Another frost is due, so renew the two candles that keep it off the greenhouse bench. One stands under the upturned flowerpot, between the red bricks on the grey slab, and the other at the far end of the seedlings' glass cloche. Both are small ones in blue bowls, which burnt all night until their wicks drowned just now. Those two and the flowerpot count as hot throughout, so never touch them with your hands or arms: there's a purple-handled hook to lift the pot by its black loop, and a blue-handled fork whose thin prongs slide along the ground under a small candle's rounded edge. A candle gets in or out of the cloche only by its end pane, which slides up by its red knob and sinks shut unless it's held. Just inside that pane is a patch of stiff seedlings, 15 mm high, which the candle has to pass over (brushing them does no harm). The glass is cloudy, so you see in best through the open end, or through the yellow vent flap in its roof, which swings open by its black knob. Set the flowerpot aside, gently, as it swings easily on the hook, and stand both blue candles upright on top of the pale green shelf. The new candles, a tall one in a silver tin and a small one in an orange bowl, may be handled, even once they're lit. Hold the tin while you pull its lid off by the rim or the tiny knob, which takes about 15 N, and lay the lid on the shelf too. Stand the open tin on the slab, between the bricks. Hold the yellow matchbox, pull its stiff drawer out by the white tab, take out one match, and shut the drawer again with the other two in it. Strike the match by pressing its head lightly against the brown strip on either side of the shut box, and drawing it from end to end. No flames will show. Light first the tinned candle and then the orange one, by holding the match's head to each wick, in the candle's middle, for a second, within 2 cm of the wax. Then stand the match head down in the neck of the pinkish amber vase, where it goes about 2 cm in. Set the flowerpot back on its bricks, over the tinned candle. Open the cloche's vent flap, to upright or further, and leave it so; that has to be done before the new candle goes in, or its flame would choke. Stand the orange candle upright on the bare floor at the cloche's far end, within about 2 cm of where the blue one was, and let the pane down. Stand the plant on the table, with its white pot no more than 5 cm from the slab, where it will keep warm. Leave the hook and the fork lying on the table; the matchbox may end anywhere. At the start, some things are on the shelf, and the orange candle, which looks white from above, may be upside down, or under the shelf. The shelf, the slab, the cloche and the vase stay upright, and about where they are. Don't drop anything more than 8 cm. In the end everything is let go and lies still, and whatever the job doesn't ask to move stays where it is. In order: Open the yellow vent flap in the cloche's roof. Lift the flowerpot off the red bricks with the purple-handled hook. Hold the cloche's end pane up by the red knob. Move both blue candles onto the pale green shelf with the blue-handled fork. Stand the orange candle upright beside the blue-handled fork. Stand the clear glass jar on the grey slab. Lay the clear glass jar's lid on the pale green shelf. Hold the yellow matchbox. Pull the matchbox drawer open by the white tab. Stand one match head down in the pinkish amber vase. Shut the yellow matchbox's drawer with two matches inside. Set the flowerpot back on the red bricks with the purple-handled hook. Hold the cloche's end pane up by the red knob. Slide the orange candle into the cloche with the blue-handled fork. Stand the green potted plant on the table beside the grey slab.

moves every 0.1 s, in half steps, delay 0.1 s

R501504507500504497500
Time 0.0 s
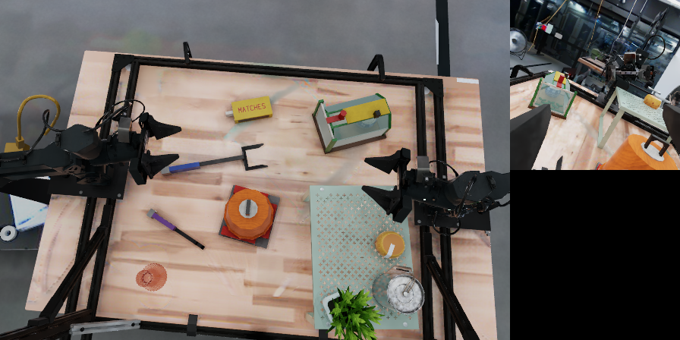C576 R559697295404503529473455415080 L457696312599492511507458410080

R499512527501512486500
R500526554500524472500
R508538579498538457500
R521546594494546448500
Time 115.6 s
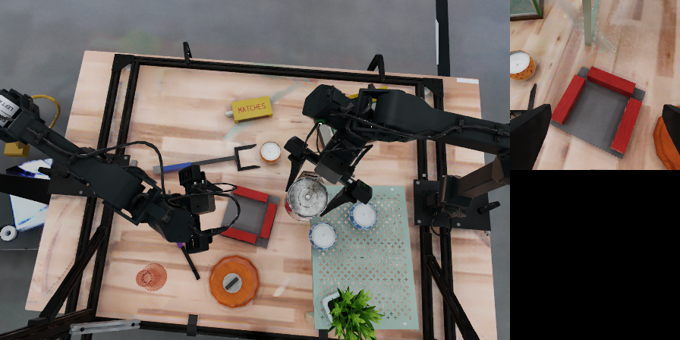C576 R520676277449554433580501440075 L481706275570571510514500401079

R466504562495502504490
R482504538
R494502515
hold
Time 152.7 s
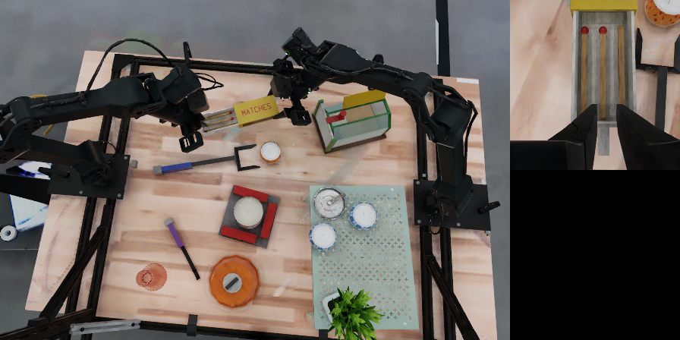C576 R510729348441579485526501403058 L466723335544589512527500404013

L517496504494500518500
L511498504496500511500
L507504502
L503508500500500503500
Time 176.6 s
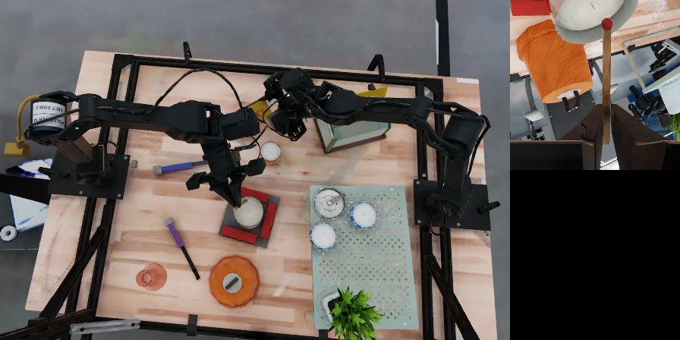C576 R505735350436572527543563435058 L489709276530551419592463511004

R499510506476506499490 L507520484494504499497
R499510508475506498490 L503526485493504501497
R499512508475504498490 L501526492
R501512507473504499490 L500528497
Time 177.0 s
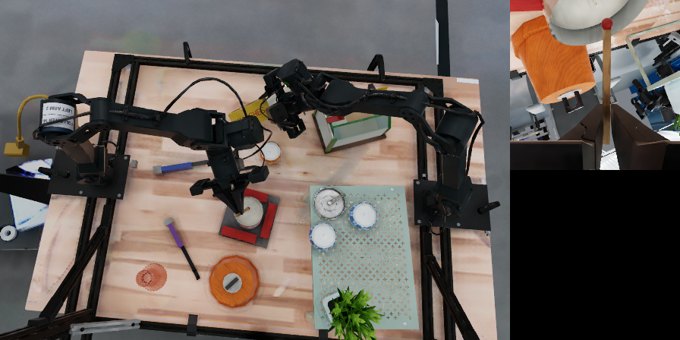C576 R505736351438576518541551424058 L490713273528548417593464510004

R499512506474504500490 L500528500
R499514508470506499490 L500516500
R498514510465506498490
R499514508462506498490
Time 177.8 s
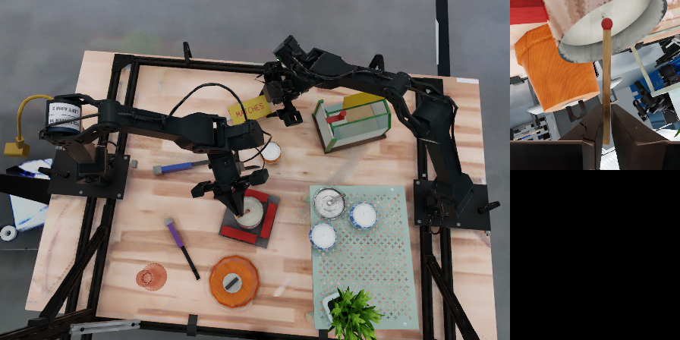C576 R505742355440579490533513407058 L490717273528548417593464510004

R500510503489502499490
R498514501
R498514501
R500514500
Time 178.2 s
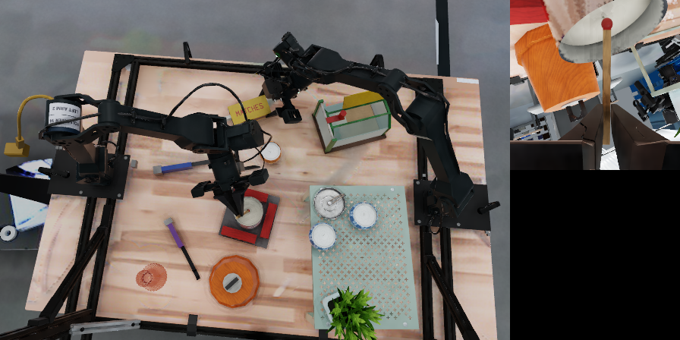C576 R505744355440579484532505405058 L490717273528548417593464510004

R500512500497500500490
R500512500
R500510500
R500508500497500500490
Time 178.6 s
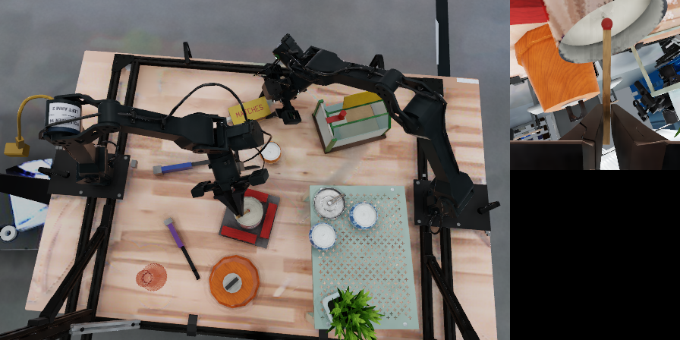C576 R505747355441579484532504405058 L490717273528548417593464510004

R500510500
R498510501
R500510500
R500508500
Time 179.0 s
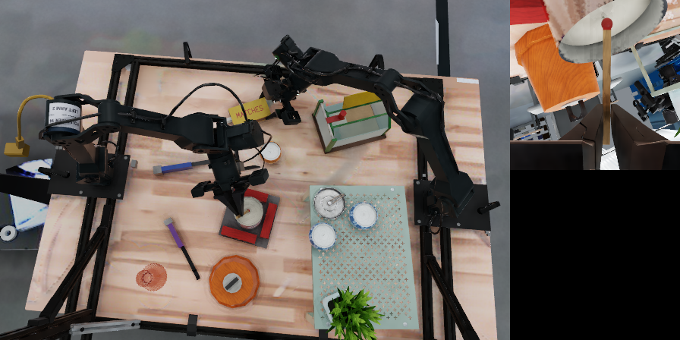C576 R505749356441579483532503405058 L490717273528548417593464510004

R500510500
R498510501
R500510500
R500508500
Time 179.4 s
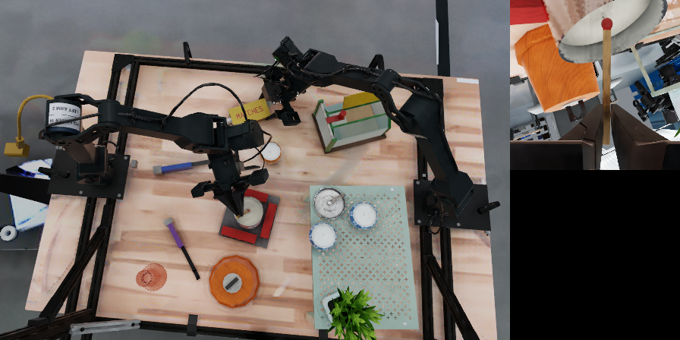C576 R505750356441579483532503405058 L490717273528548417593464510004

R500504500
hold
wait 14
L503480503
L503462510502498499497
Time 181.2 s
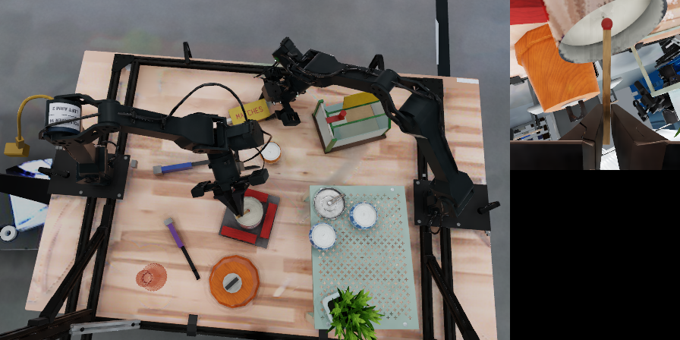C576 R505750356440578483532503405058 L491716273528548417593464510004

L511468535506494495497
L518484560509490492497
L521494563509490492497
L521508560508488494497
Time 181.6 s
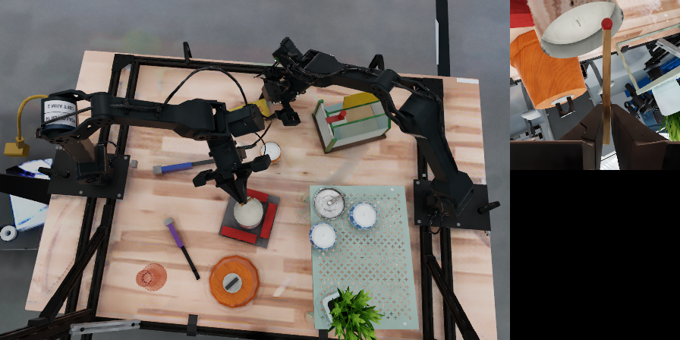C576 R505750356440578483532503405058 L493711281533550420591460513004

L522518562508488491497
L524524563508488491497
L521528563509490492497
L521532563509490492497
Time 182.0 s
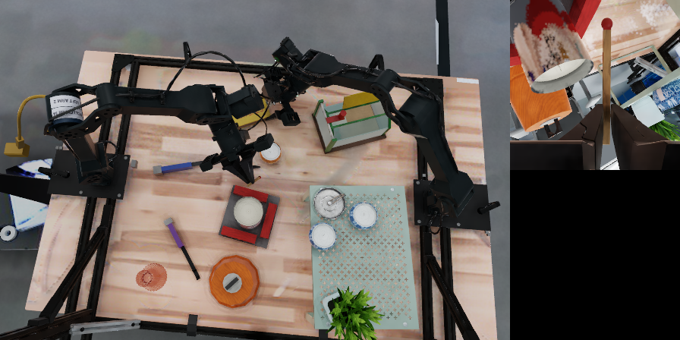C576 R505750356440578483532503405058 L497714293542552426587454518004

L522532562509490492497
L524532561508488494497
L521532557508490494497
L518528550506492495497
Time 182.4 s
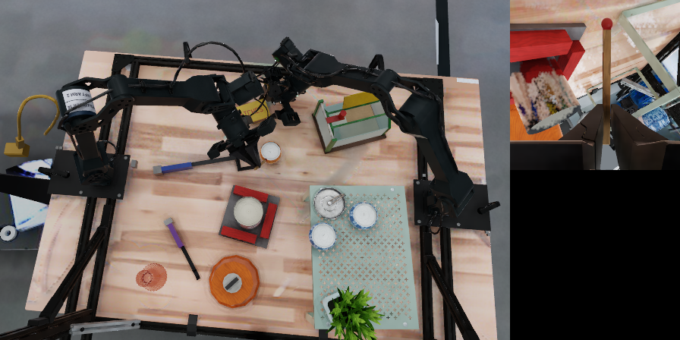C576 R505750356440578483532503405058 L502722307551554433583449522004

L511518532505494496497
L511520522503496497497
L508524516503496497497
L507522515
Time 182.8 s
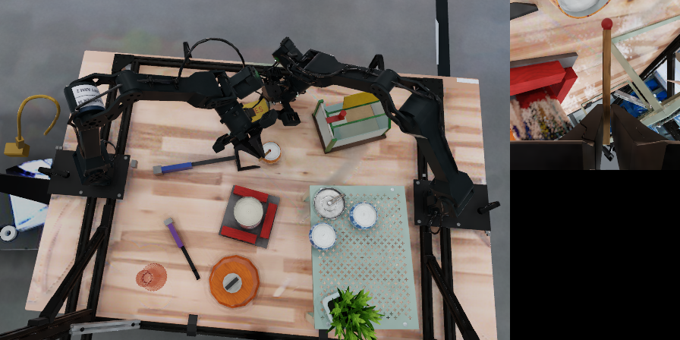C576 R505750356440578483532503405058 L504725312554554436581446522004

L505516512
L501516504
L501514502
L500514500
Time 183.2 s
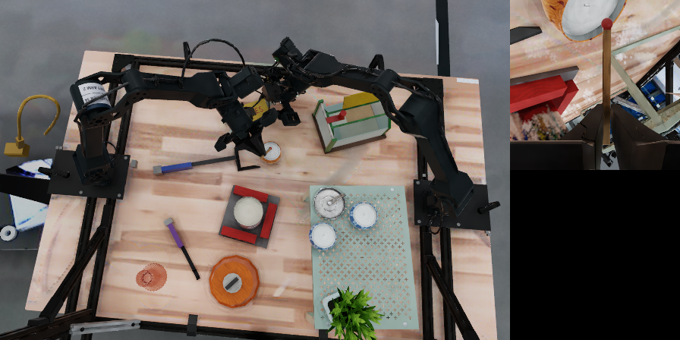C576 R505750356440578483532503405058 L505729314555554437580445523004

L500512500
L500512497
L500512500
L500510500
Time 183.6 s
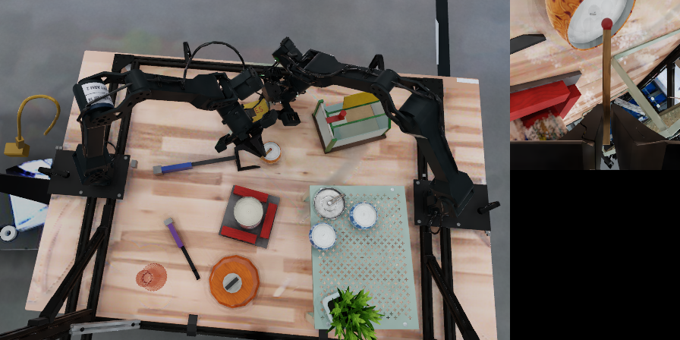C576 R505750356440578483532503405058 L505731314555554437580445523004

L498506501
hold
hold
hold
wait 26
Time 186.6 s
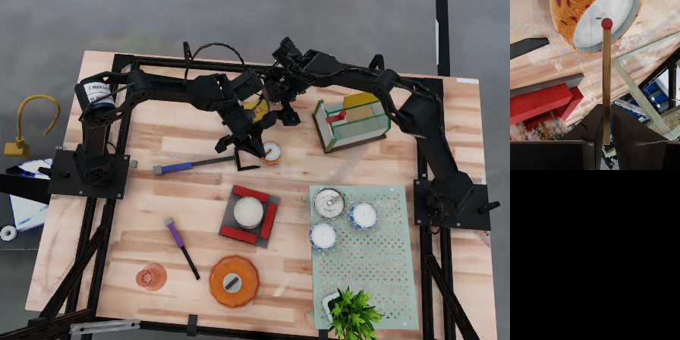C576 R505750356440578483532503405058 L505732314555554437581446523004

hold
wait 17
L495482494
L490460488498502501497
L472464469495506507497
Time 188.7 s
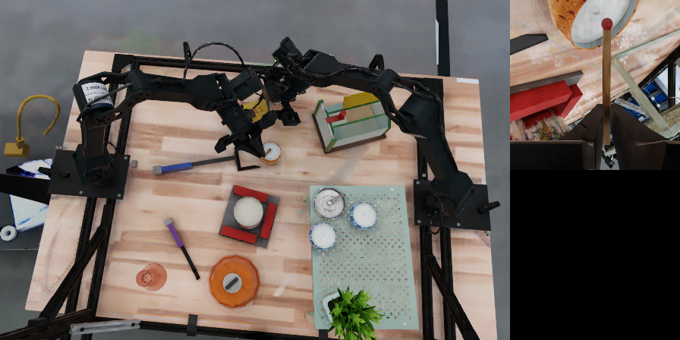C576 R505750356440578483532503405058 L504728313555554436581445523004

L456480453492508509497
L449486444490510510497
L448488447489510512497
L448488447490510510497
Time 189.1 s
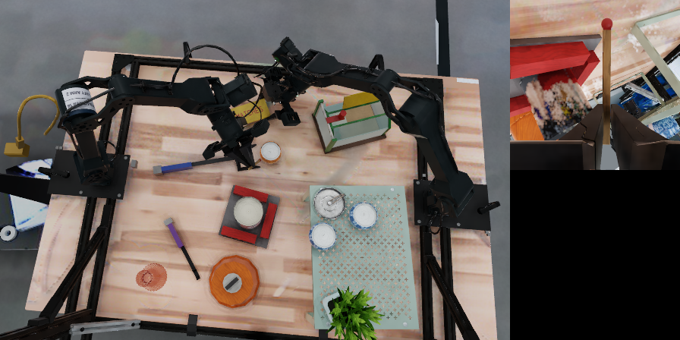C576 R505750356440578483532503405058 L496725304548554431585452521004

L448488447492510512497
L466492465494506508497
L465492464494506508497
L458488455492508509497
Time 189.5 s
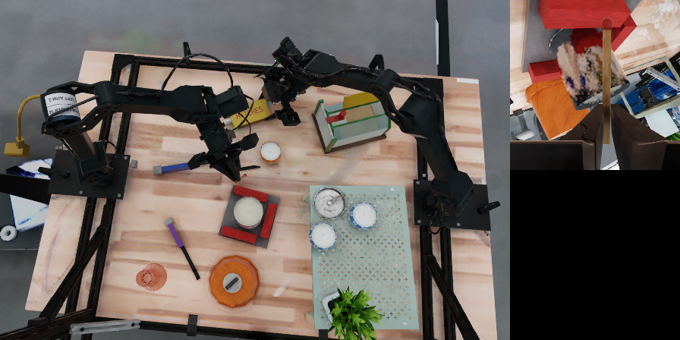C576 R505750356440578483532503405058 L488722295540553425589458518004

L449486444490512510497
L466492465494508508497
L466492465494506508497
L459488456492508509497
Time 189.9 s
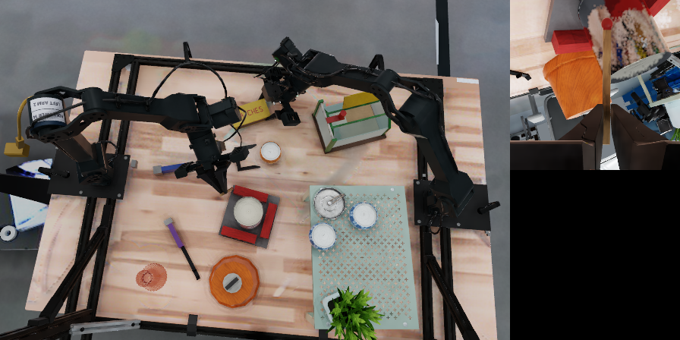C576 R505750356440578483532503405058 L480720287532551420592464515004

L449486444490510510497
L466492465495506507497
L466492465494506508497
L457488457492508509497
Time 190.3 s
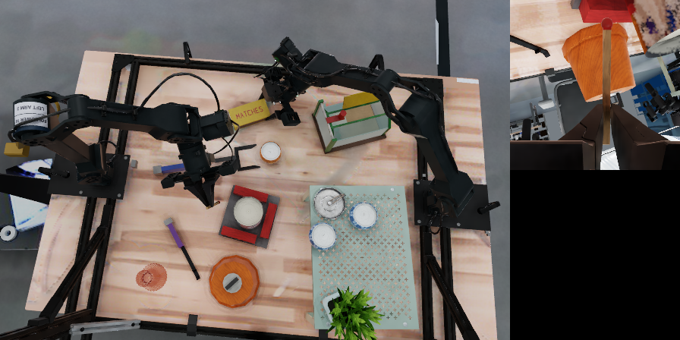C576 R505750356440578483532503405058 L471718278525549416595471511004

L447486445490512510497
L466490465494506508497
L468490464494506508497
L459488456492508509497
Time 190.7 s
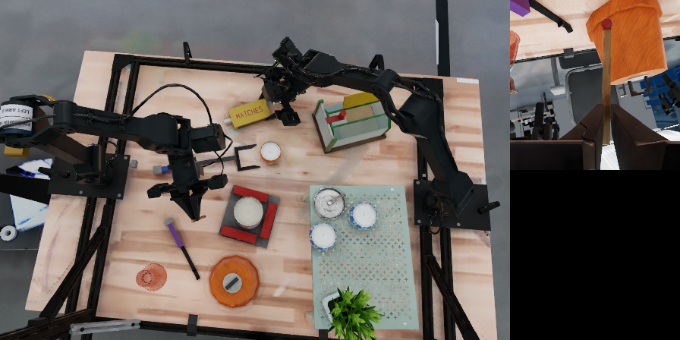C576 R505750356440578483532503405058 L463715270517546413597477507004

L448486447490512510497
L466490465494506508497
L466490465494506508497
L459486456492508509497
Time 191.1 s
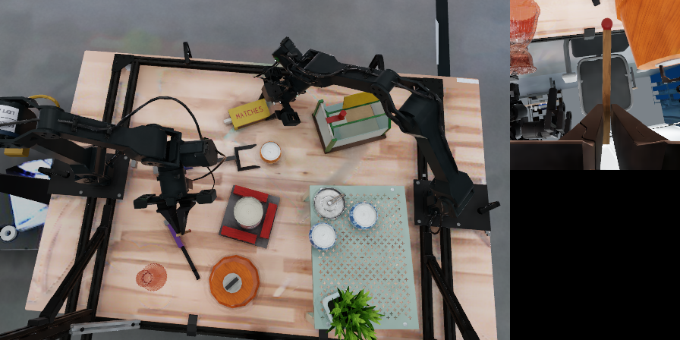C576 R505750356440578483532503405058 L455713261510542410599483503004

L450484445490510510497
L466490465494506508497
L466490465494506508497
L460486458491508508497
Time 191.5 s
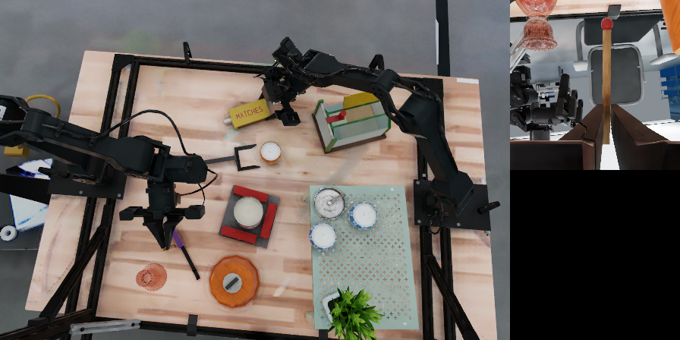C576 R505750356440578483532503405058 L448711253502538408599489498004

L451486450490510510497
L458486455492508509497
L464488462494508508497
L470492470495506507497
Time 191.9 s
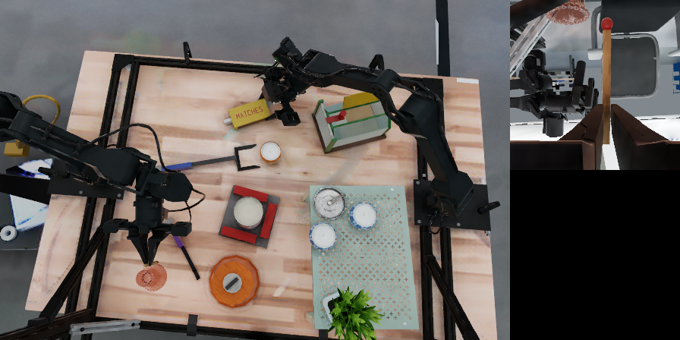C576 R505750356440578483532503405058 L438708243493532406600496492004

L477492475497504505497
L482494481495504504497
L488496489
L494504492
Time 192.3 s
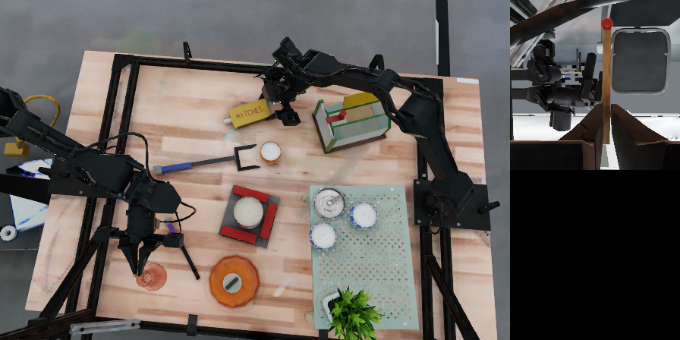C576 R505750356440578483532503405058 L435707240490530405599498489004

L492508491500502503497
L494510492
L493510495
L493508495
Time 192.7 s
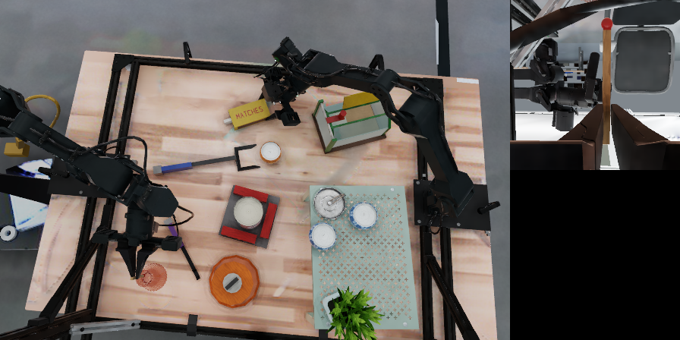C576 R505750356440578483532503405058 L433708238489529405599499488004

L496508495498500501497
L496508495
L497506497
L499504498
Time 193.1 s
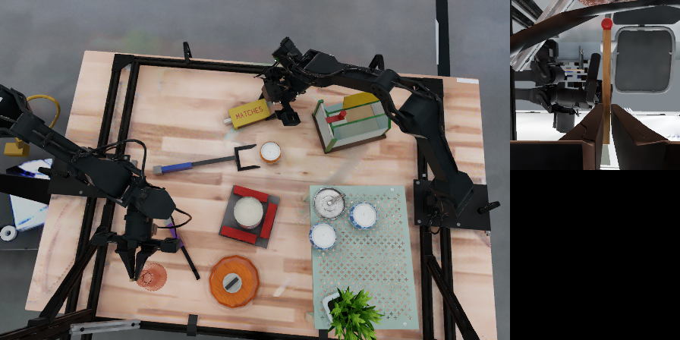C576 R505750356440578483532503405058 L432709237489529405599499488004

hold
hold
hold
hold
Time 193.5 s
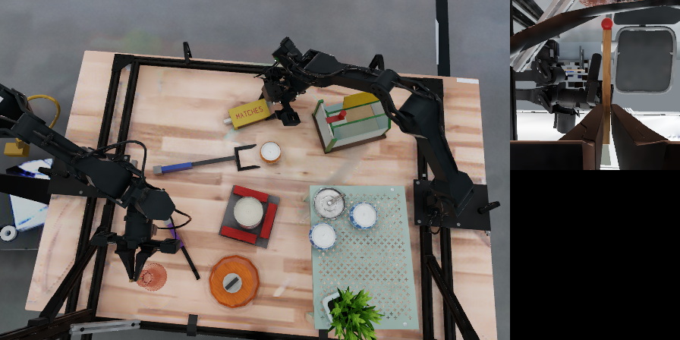C576 R505750356440578483532503405058 L432710237489529405599499488004

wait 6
R500500500500502500519 L500508500
R500500500500502500519 L500518500
R506494501500500500515 L500518500
R510486502 L500512500
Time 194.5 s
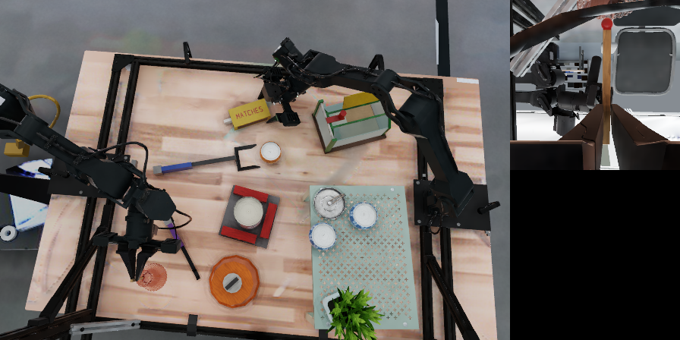C576 R505751356440579483531503405075 L432712237489529405599500488004

R511482504 L500508500
R511484504 L500508500
R510486502 L500508500
R508490501 L500506500
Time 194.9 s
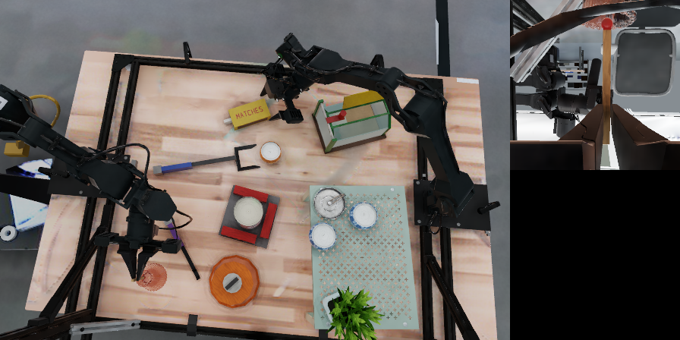C576 R507748357440578483531503405076 L432714237489529405599500488004

R508490501 L500506500
R506490501 L500504500
R506490501 L500504500
R506490501 L500504500
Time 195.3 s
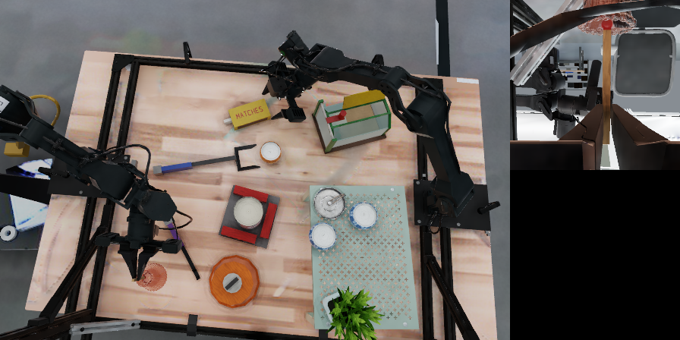C576 R508746357440579483531503405076 L432715237489529405599500488004

R506490501 L502504499
R506492501 L502504499
R506494501 L500504500
R506492501 L500504500
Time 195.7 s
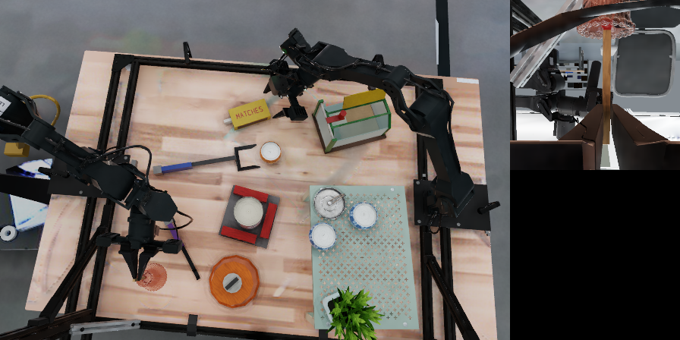C576 R509744357440578483531503405076 L432716237489529405599500488004

R504492499
R502496499 L500504500
L500508500
L500510500
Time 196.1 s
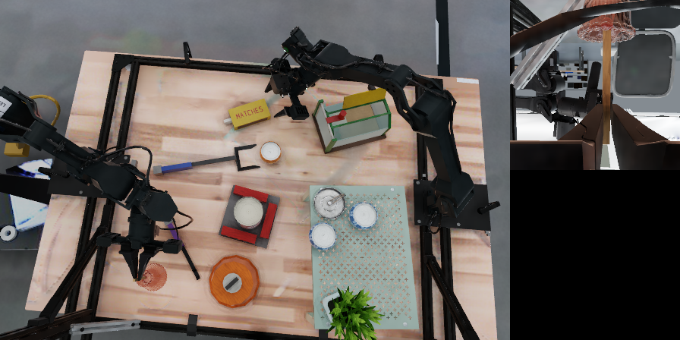C576 R510743357440578483531503405076 L432717237489529405599500488004

L500508500
L500506500
hold
hold
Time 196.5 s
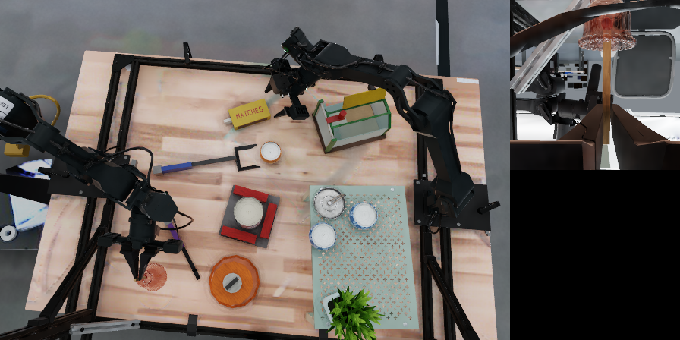C576 R510743357440578483531503405076 L432718237489529405599500488004

hold
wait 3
L502500499498502501527
L500500500498502501527
L500500500500500500520
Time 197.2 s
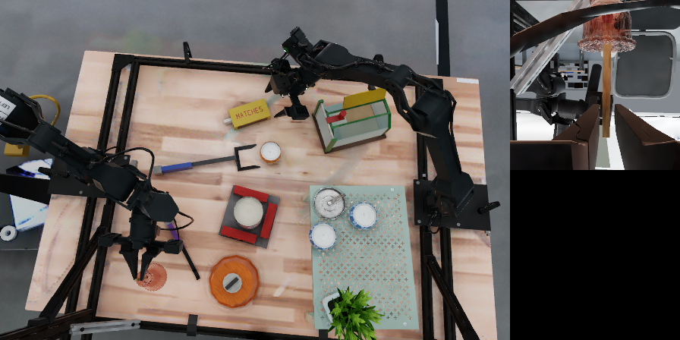C576 R510743357440578483531503405076 L432718237488528405599500488027

hold
hold
hold
hold
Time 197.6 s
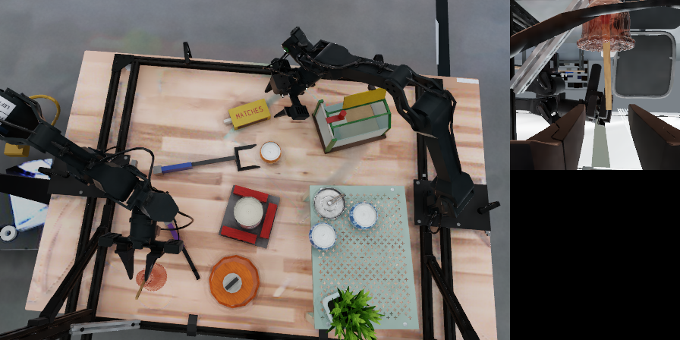C576 R510743357440578483531503405076 L432718237488529405599500488030

L503494523
L504488546
L507484562
L506484567
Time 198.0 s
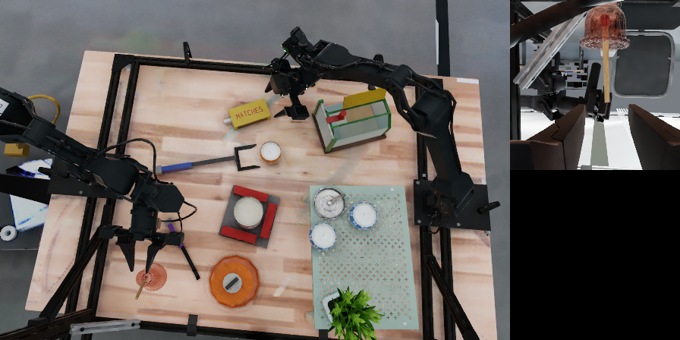C576 R510743357440578483531503405076 L433716245488528405599501488030

L506486545
L503496526504508489500
L505504519506514479500
L506510516507518471500
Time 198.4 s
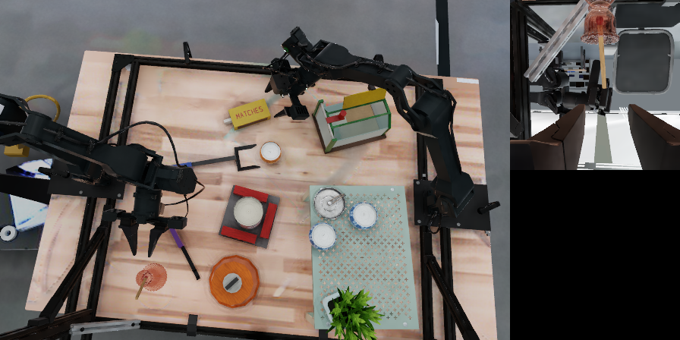C576 R510743357440578483531503405076 L434714252486530406598494483030

L505514509507520468500
L508514506507520468500
L505516506509520467500
L505516506509522467500
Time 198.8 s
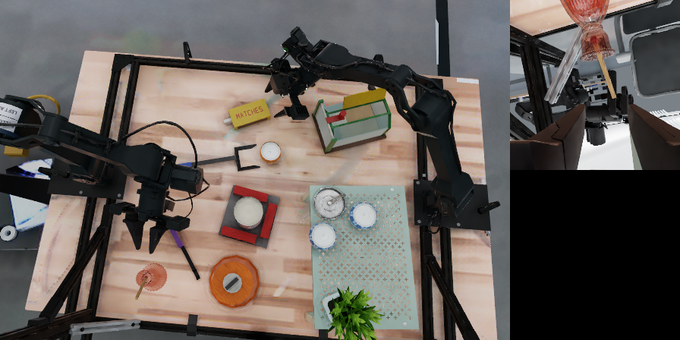C576 R510743357440578483531503405076 L435717253481538409591473469030

L505516506507522468500
L505514506507522468500
L505514506507520468500
L507514505507520468500
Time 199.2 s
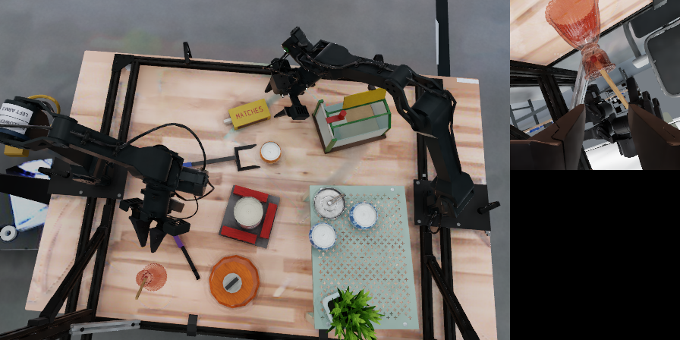C576 R510743357440578483531503405076 L436720254477546414580458457030

L505514506507522468500
L507514505509522467500
L507514505509520467500
L505514506507520468500
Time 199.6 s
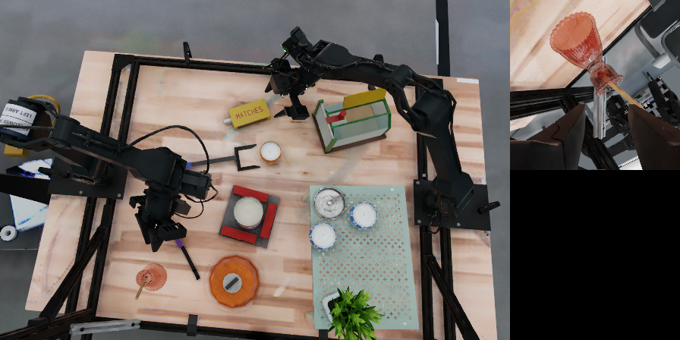C576 R510743357440578483531503405076 L437722255476555420561445443030

L508514506507520468500
L508514506508522465500
L508514506508522465500
L508512506507520468500
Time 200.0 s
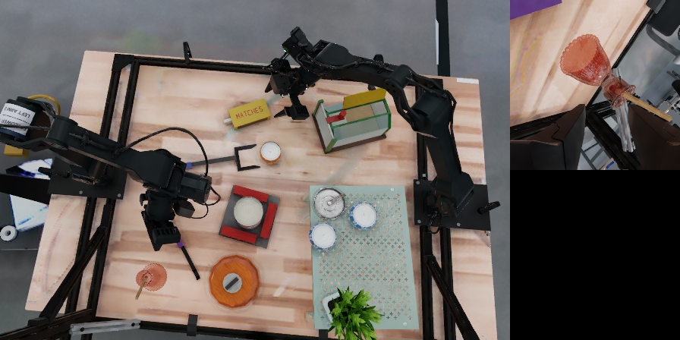C576 R510743357440578483531503405076 L438725257478564426539436434030

L507514505507520468500
L507514505507520468500
L506514508509522467500
L506512508509522467500
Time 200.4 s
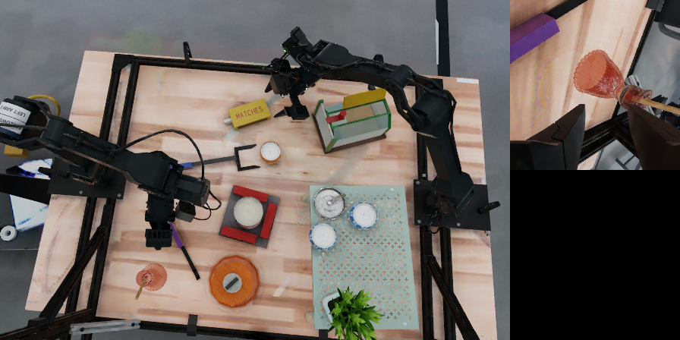C576 R510743357440578483531503405076 L440728258484572433510433426030

L508514506507520468500
L508514506507520468500
L507514505507520468500
L508514506509520467500
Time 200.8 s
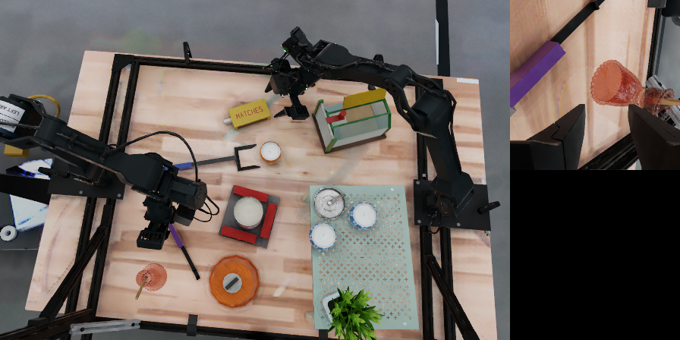C576 R510743357440578483531503405076 L441731259490577437488437424030

L507514505509520467500
L507514505507522468500
L508514506507522468500
L508512506507520468500
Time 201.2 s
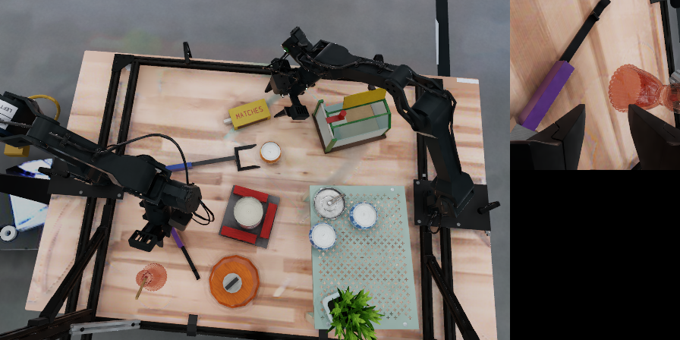C576 R510743357440578483531503405076 L442734260500582442460447425030

L508512506507520468500
L507514505507520468500
L508512506508520465500
L508512506509520467500
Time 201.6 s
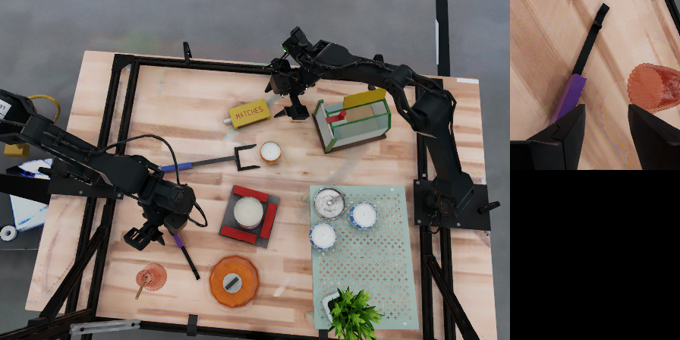C576 R510743357440578483531503405076 L443736261509583445441460430030

L508512506509522467500
L507512505507522468500
L507512505506518469500
L504508502505512481500
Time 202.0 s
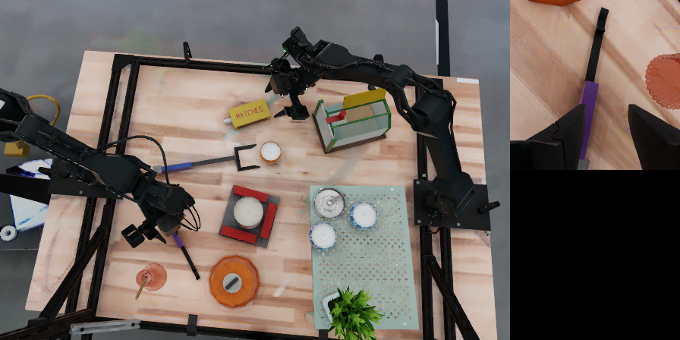C576 R510743357440578483531503405076 L445739262521582447423480440030

L503506503504510483500
L504506505505512481500
L505510506505514478500
L505508503505512481500
